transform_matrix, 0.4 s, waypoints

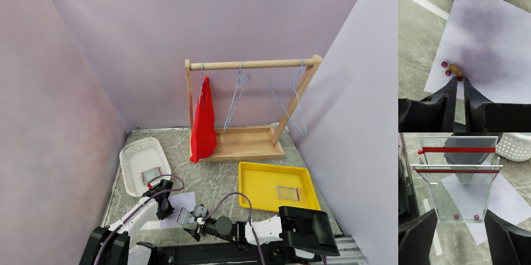R 126 136 103, 36 91 -20, 93 -37 0, 66. L 179 249 19, 18 11 -98, 50 -87 0, 8. Camera -53 73 893, 66 -1 -75, -5 -100 -3
right matrix: 0.071 0.929 0.364 0.126 0.182 -0.371 0.911 0.136 0.981 0.001 -0.195 0.103; gripper: 0.066
left matrix: 0.848 0.498 0.180 0.179 0.486 -0.867 0.108 0.249 0.210 -0.004 -0.978 0.019; gripper: 0.008

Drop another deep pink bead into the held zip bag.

right matrix: 0.071 0.928 0.365 0.126 0.181 -0.372 0.911 0.135 0.981 0.001 -0.195 0.103; gripper: 0.054
left matrix: 0.887 0.409 0.215 0.175 0.395 -0.912 0.109 0.248 0.240 -0.012 -0.971 0.062; gripper: 0.000
